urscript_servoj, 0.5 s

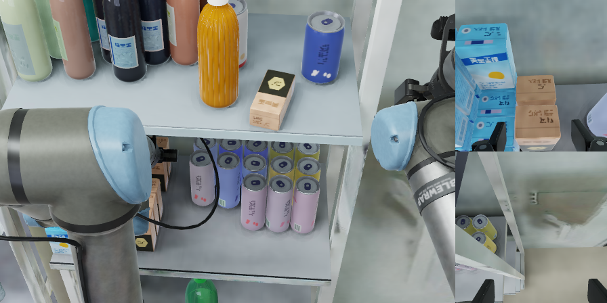R joints -73 -54 -111 -78 82 16, 375 -342 442, 50 -1 -87, -2 -100 0, 88. L joints -84 -100 -140 10 87 5, 536 185 127, 67 0 -74, -1 -100 0, 67. Camera -419 -55 1145, 69 5 -72, 7 -100 0
servoj([-1.2753, -0.9430, -1.9317, -1.3576, 1.4388, 0.2812]) # right
rq_move(0) # right
servoj([-1.4625, -1.7425, -2.4378, 0.1803, 1.5110, 0.0820]) # left
rq_move(61) # left

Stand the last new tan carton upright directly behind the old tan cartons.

servoj([-1.4586, -1.7272, -2.4639, 0.2176, 1.5057, 0.0854]) # left
rq_move(63) # left
